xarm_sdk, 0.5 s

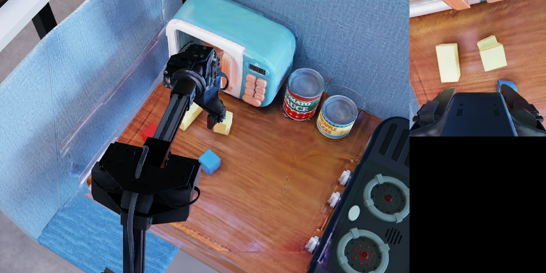R 365 135 98, 2 1 -100, -12 -99 -1, 50. Camera -14 -125 870, 39 26 -88, 55 -83 0
arm.set_servo_cartesian([364.5, 134.8, 98.3, -179.3, -1.2, -6.9])
arm.set_gripper_position(829)

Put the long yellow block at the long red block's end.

arm.set_servo_cartesian([390.5, 185.4, 59.1, -178.8, -0.5, -2.3])
arm.set_gripper_position(850)
